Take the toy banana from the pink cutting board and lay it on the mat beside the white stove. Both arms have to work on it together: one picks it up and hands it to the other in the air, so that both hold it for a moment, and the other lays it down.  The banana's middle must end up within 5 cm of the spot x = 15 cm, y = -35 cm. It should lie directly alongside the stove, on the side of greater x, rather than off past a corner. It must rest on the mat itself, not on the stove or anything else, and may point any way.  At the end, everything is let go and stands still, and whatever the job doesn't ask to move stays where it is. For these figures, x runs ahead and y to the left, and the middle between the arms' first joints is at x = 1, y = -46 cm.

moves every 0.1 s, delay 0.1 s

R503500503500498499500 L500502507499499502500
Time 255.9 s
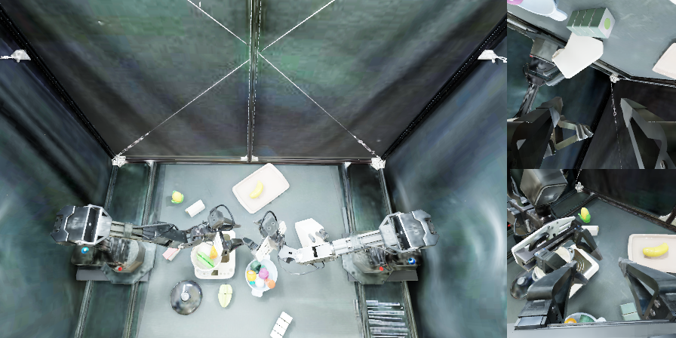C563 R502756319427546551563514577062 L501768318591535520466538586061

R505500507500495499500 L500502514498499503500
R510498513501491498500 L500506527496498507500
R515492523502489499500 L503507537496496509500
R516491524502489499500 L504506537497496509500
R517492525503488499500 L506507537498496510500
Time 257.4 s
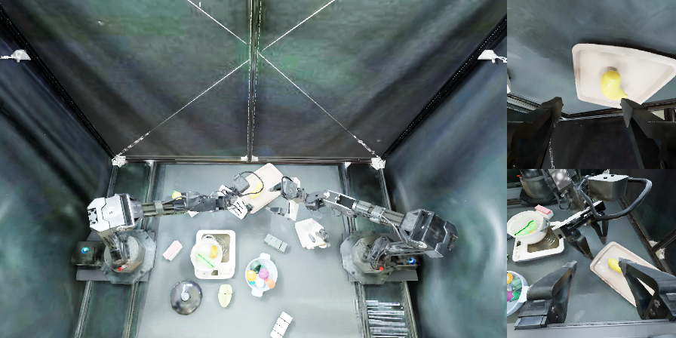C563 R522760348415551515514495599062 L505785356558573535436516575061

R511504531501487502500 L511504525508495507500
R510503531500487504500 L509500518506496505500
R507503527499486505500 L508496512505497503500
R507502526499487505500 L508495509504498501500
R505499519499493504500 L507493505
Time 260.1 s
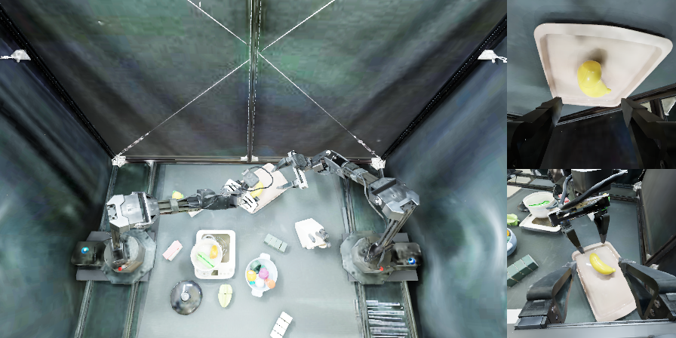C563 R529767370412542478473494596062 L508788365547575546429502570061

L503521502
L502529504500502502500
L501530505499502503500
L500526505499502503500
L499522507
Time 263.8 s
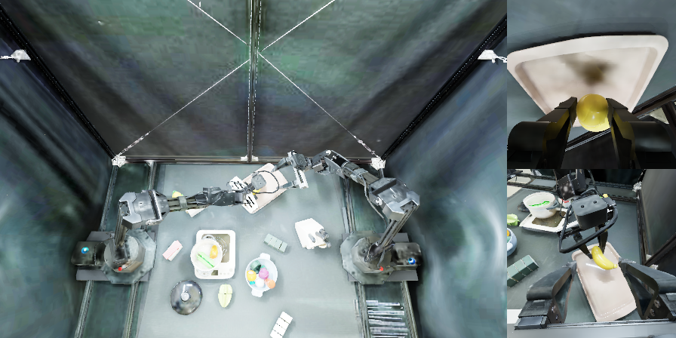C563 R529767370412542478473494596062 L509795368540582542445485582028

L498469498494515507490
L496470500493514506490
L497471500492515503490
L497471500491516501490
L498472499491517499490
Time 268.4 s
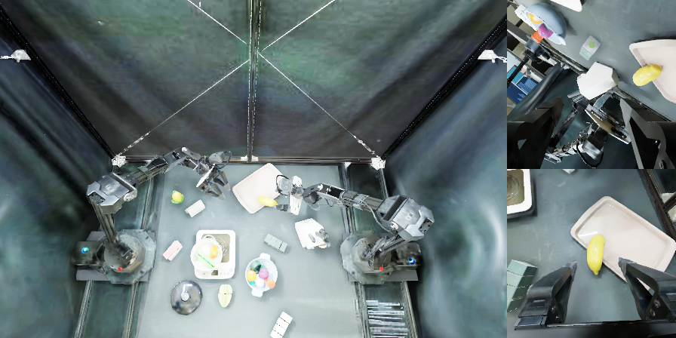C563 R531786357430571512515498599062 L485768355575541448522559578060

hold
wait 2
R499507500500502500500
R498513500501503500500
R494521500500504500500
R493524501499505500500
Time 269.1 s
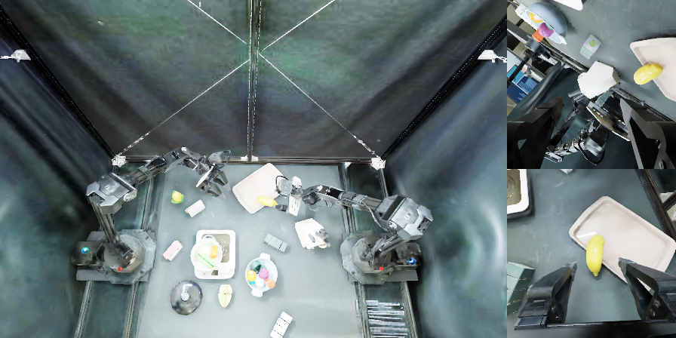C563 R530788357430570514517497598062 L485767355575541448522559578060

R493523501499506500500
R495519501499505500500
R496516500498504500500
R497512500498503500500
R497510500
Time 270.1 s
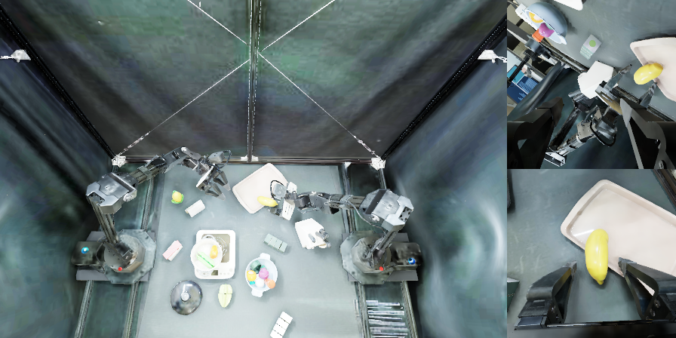C563 R527800358432571518524498597062 L485767355575541448522559578060

R495500502
R496499501
R496499501
R496499501
R497499501
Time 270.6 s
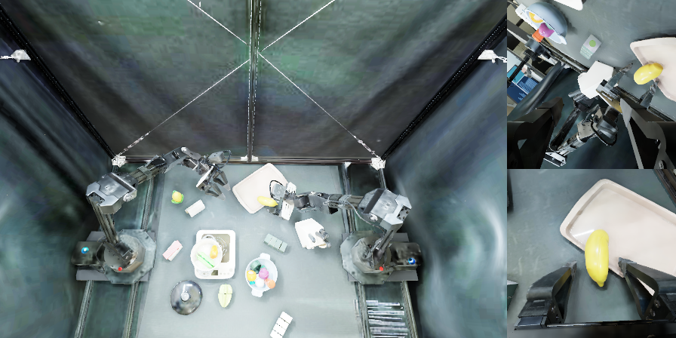C563 R526800358432571518525499597062 L485767355575541448522559578060

R498499501
hold
hold
hold
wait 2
R500500500500500500460
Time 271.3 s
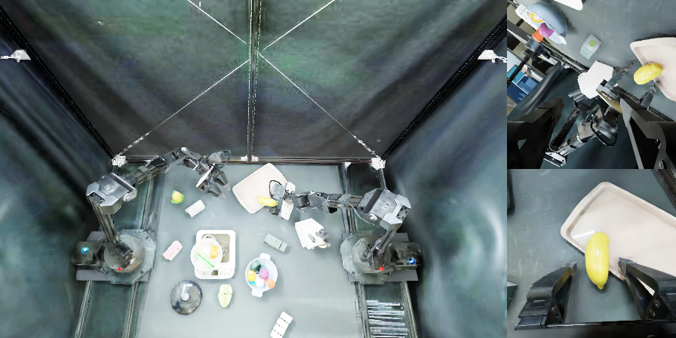C563 R525800358431570518524498597062 L485767355575541448522559578060

R500500500500500500460
R500500500500500500460
R500500500500500500469
R500500500500500500470
R501500500500500500471
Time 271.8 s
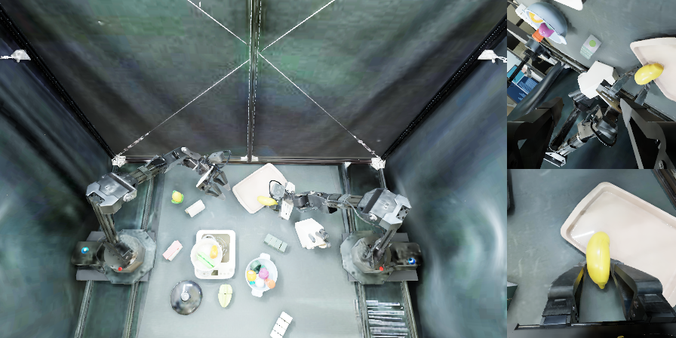C563 R525800358431570518524498597030 L485767355575541448522559578060

R500500500500500500471
R499493499501500502490
R499487499502500503490
R496478499508497502490
R493472497512494501490
R490472493516492499490
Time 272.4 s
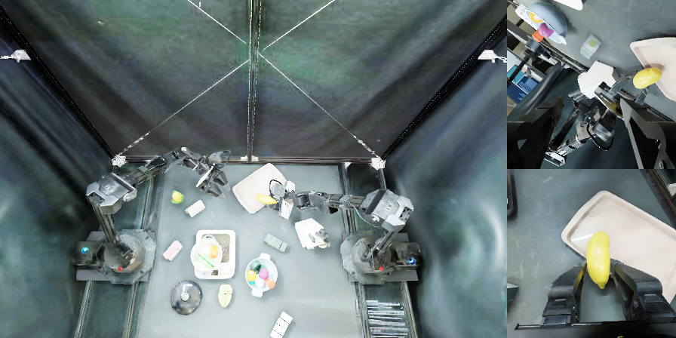C563 R524796358430568520522493597030 L485767355575541448522559578060

R487473493517491498490
R484475493517491497490
R481474494518490497490
R479474494518490497490
R478475494517490497490
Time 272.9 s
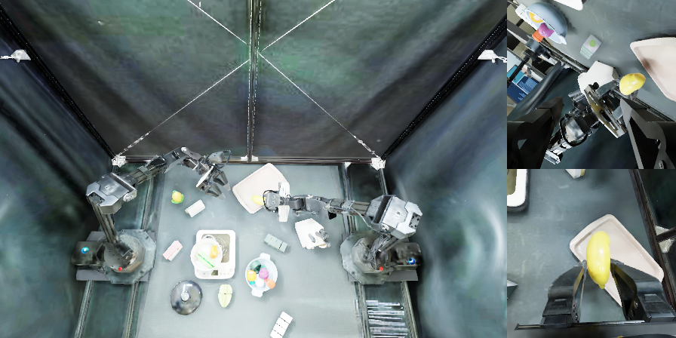C563 R519788355430566527504466594030 L485767355575541448522559578060

R476475493515490496490
R475476492515490496490
R474476492515490495490
R476479493514490495490
R481483495511493496490
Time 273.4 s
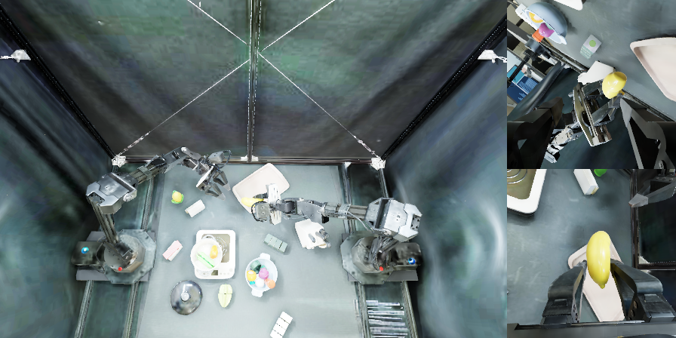C563 R509780352430565530485446583030 L485767355575541448522559578060

R485489495509494497490
R487492496507495497490
R488493496506495497490
R489494497505496497490
R490494497503497498490
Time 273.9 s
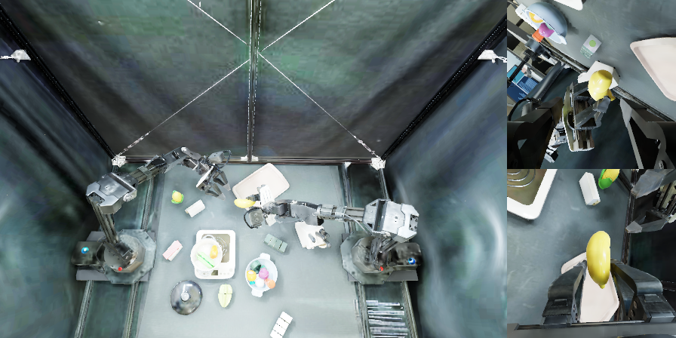C563 R503776350431565532474436573030 L485767355575541448522559578060

R493496497
R493495498501499500490
R492495497502498499490
R492495497503498499490
R495496498
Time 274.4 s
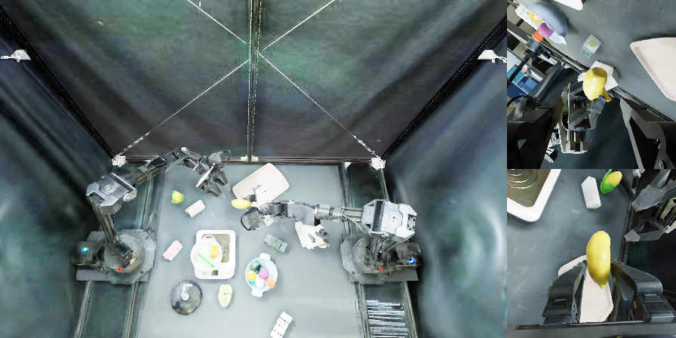C563 R500775349431565532470434569030 L485767355575541448522559578060

R497497499
R498497499
R498497500
R498497499
R499498499
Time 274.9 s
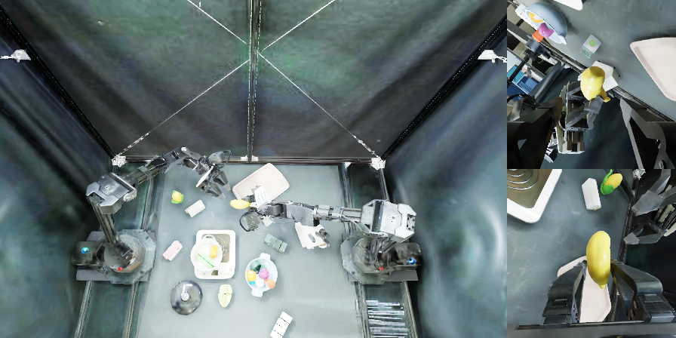C563 R500774349431565532469434568030 L485767355575541448522559578060

hold
hold
hold
L505504496503499499500
L510507491505499499500
L515512485507498498500
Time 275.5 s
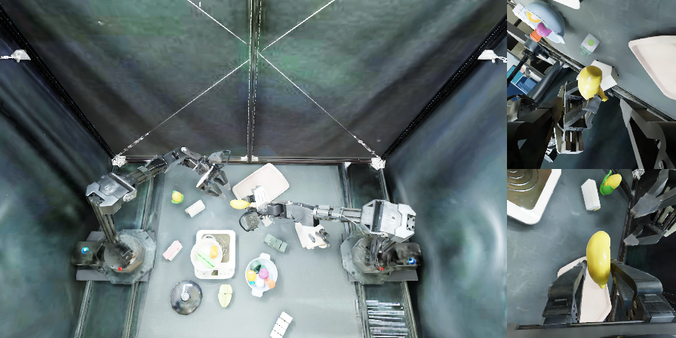C563 R500774349431565532469434568030 L485768355576541450522556580060

L517513482507498498500
L516513483506498499500
L512511487505498499500
L510510490504498499500
L506507493
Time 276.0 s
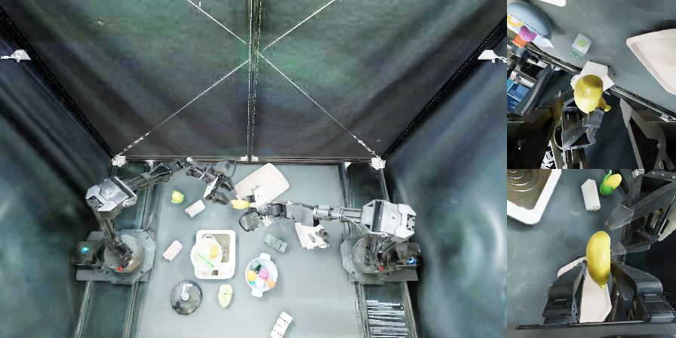C563 R500774349431565532469434568030 L492772350579544456521547586060

L505506493
L505506493
L505507493500500500500
L505509492
L505510492
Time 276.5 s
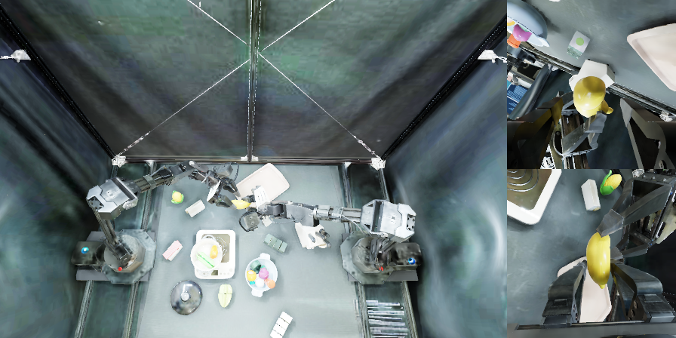C563 R499774349431565532469434568030 L495772348580544458521544587060

L503510494
L501510496
L499510497
L499509496
L499509496
L499509496
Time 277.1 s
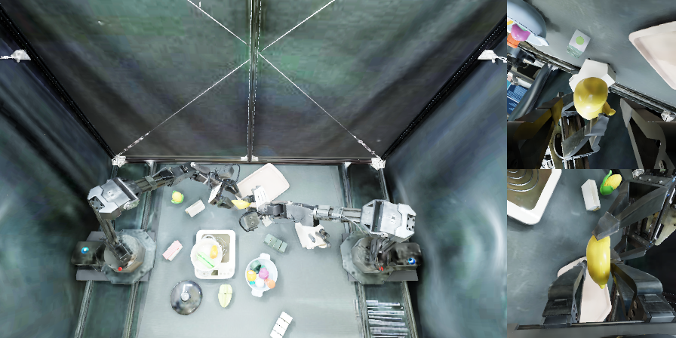C563 R499774349431565532469434568030 L497773347580543459521544587060

L499507497
L499505498
L500502499
hold
hold
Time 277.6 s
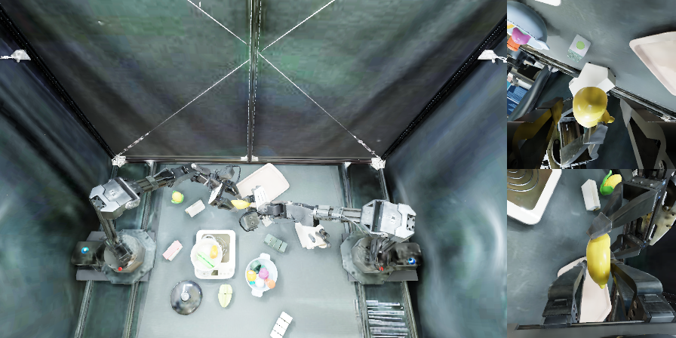C563 R499774349431565532469434568030 L496775347579544458521545587060

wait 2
L500500500501500500460
L500500500501500500460
L500499500501500500460
R498499499 L499500501501500500469
L499500501501500500470
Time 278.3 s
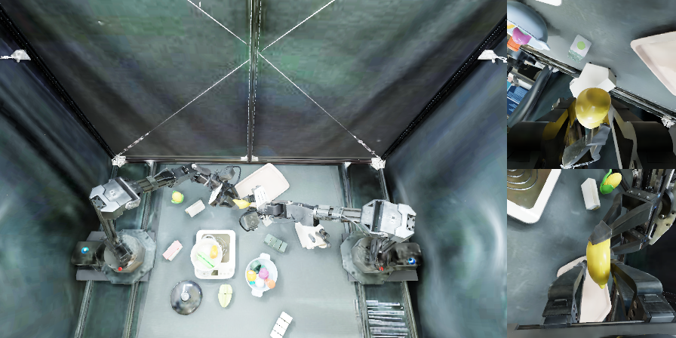C563 R500774349432565533469434568030 L497775346579544458521545587030

L499500501501500500471
L499500501501500500471
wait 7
R500500500499500500523
R500500500500500500523
R499500500500500500519
R503503502
